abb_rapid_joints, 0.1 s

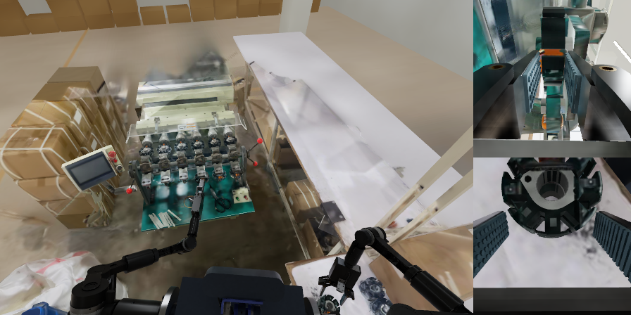R joints -19 2 -114 99 90 -136, 180 -396 151, -40 15 -91, 34 94 0, 76. L joints 45 62 -68 57 58 140, 694 245 226, 100 1 0, 0 0 100, 21. Camera -83 11 1297, 68 4 -73, 7 -100 1
T_ROB_R: MoveAbsJ [-19.4,1.9,-113.5,99.2,90.1,-136.1], vmax, fine, tool0;
T_ROB_R: g_MoveTo 76.4;
T_ROB_L: MoveAbsJ [45.4,62.2,-68.2,57.2,58.2,140.2], vmax, fine, tool0;
T_ROB_L: g_MoveTo 20.7;

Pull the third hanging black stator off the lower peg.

T_ROB_R: MoveAbsJ [-19.4,1.8,-113.6,99.2,90.0,-136.2], vmax, fine, tool0;
T_ROB_R: g_MoveTo 84.4;
T_ROB_L: g_MoveTo 0.0;
